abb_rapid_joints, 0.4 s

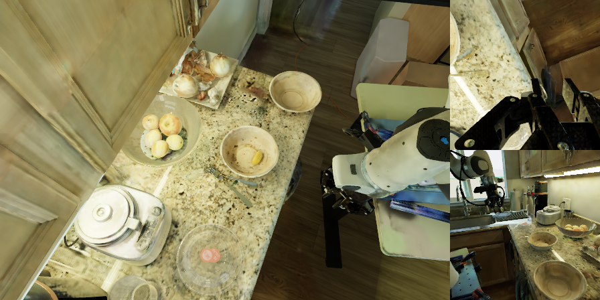R joints 17 -19 18 -153 -1 141 -11, 364 226 247, 14 -4 -99, -71 69 -13, 31. Camera 622 471 961, 3 -45 -89, -100 -8 0
MoveAbsJ [17.2,-19.3,17.7,-152.5,-1.1,141.4,-11.4], vmax, fine, tool0;
g_MoveTo 31.1;

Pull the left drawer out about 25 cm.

MoveAbsJ [12.2,-8.6,25.1,-151.9,-19.9,153.0,-0.2], vmax, fine, tool0;
g_MoveTo 31.9;
